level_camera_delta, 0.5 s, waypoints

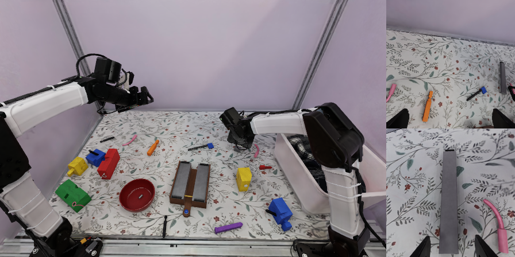R 218 581 611, 27 74 61, 90 2 -43, 52. L -209 388 624, 40 63 67, 90 -40 -17, 95. Camera 649, 0 64 77, 100 1 0

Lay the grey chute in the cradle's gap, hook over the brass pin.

R508498510502504496499
